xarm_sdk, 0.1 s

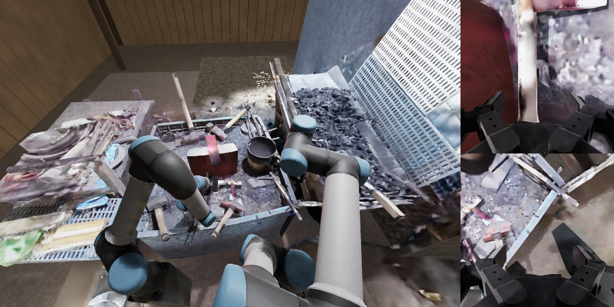R 326 -296 455, -2 1 -100, -67 -74 0, 85. L 527 69 83, 49 -15 -86, -86 5 -50, 80. Camera -112 -69 1118, 66 1 -75, -2 -100 -2
right.set_servo_cartesian([325.7, -296.0, 454.7, 179.9, 1.3, -41.8])
right.set_gripper_position(849)
left.set_servo_cartesian([527.3, 68.6, 82.8, -149.7, -5.9, -97.1])
left.set_gripper_position(800)

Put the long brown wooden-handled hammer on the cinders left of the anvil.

right.set_servo_cartesian([325.6, -296.0, 454.5, 179.9, 1.3, -41.8])
left.set_servo_cartesian([538.1, 49.7, 76.8, -151.7, -3.8, -95.9])
left.set_gripper_position(700)
